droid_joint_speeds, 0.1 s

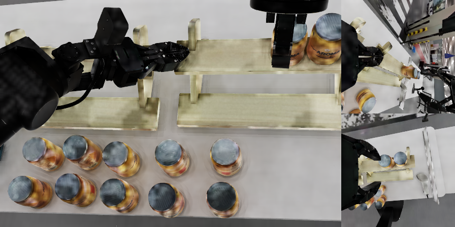R joints -116 -31 137 -85 125 -39 -45, 518 -259 249, 0 0 -100, -99 14 0, 78. L joints -45 20 -58 -70 27 21 -26, 561 -64 151, 37 -75 -55, -90 -44 -1, 0. Camera 158 -192 853, 35 19 -92, 4 -98 -19

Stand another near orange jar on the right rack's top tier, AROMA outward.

[0.09, -0.08, -0.17, -0.44, -0.47, -0.50, 0.64, 0.19, 0.00, 0.00, 0.00, 0.00, 0.00, 0.00, 0.00, 1.00]
